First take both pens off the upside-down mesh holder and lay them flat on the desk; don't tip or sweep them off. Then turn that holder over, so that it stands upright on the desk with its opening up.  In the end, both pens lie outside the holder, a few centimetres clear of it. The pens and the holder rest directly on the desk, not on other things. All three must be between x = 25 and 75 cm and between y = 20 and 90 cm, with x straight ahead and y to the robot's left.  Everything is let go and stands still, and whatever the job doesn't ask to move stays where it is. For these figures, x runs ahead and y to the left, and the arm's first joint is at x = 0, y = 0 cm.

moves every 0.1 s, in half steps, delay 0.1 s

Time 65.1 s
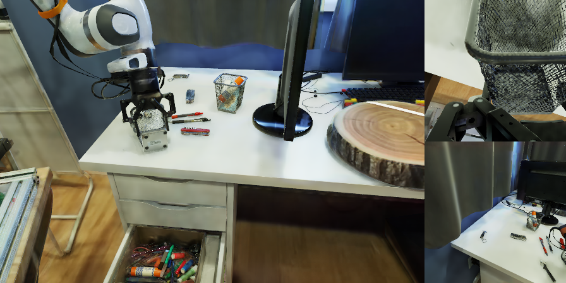C534 R456606415511593465595501533077e394461371

R500460500529498509490
R499468502542498514490
R498478499549500516490
R496484499551500517490
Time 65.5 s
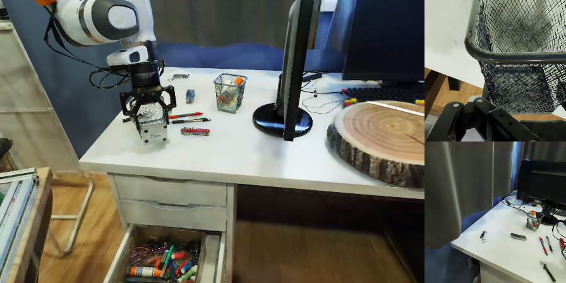C534 R456602416506598480594501533077e398455366

R496490499553500517490
R497492501553498517490
R499494502554498515490
R504494501552500515490
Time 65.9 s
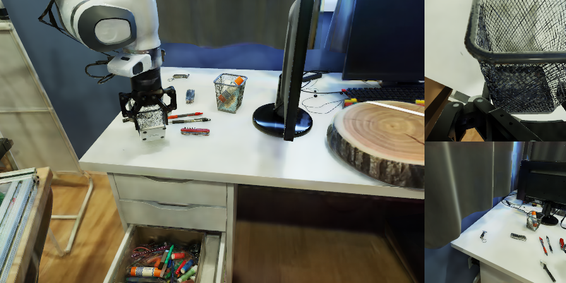C534 R455601416495600507594503533077e409448358

R506498500551500512490
R507502498549500512490
R507508498548500514490
R505514497548500514490
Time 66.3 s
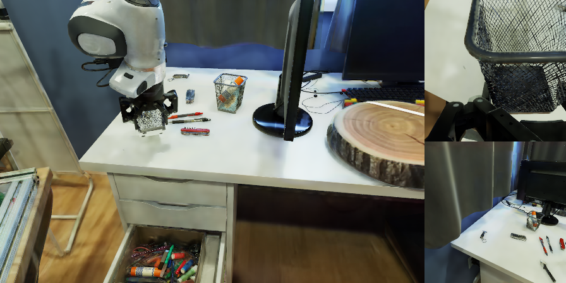C534 R455601416487593533594502533077e422446351

R505518504549500516490
R503522509551500517490
R501530509549500518490
R496538505548500520490
